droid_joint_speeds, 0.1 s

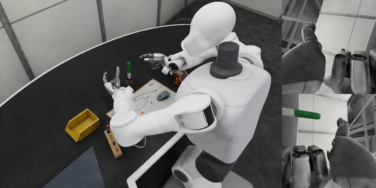R joints 73 -48 -7 84 -3 -26 19, 577 -129 200, 46 89 -2, -76 41 50, 96, tips -67 -43 196, -66 -158 195, -28 -79 95, -8 -80 88, 11 -87 81. L joints 71 -41 -4 79 17 -25 27, 604 98 236, 53 -79 30, 73 24 -64, 96, tips -63 46 191, -67 161 190, -26 85 90, -5 87 85, 13 92 75. Camera -201 729 1111, 47 -50 -73, -73 -68 0

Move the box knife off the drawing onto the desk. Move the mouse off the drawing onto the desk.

[0.11, -0.11, -0.18, 0.13, -0.26, -0.02, -0.11, 0.00, 0.000, 0.000, 0.000, 0.000, 0.000, 0.000, 0.000, 0.000, 0.000, 0.000, 0.000, 0.000, 0.000, 0.000, 0.000, 0.06, -0.06, -0.16, -0.07, -0.29, 0.23, -0.03, 0.00, 0.000, 0.000, 0.000, 0.000, 0.000, 0.000, 0.000, 0.000, 0.000, 0.000, 0.000, 0.000, 0.000, 0.000, 0.000]
